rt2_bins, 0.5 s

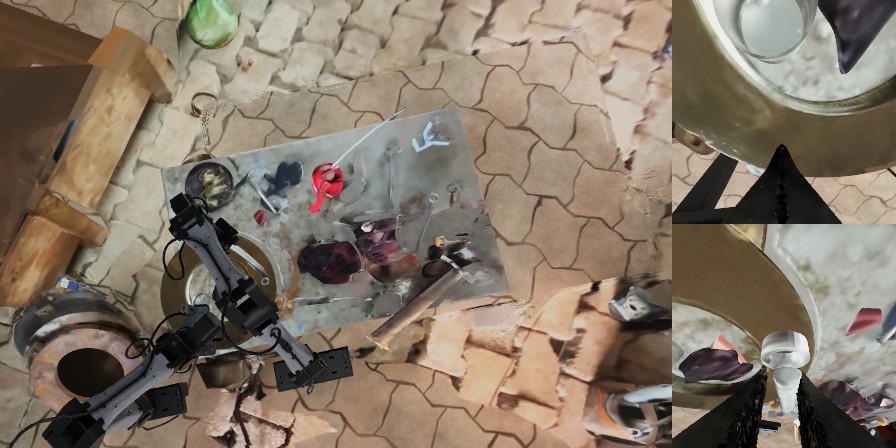R 367 -78 82, -12 -19 -98, 62 -78 8, 29. L 143 44 36, 12 -1 -99, -18 -98 -2, 0. Camera 117 -317 1457, 18 -4 -98, -21 -98 0

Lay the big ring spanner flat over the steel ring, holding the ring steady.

0 127 130 111 125 133 126 255 128 128 128 128 128 128 255
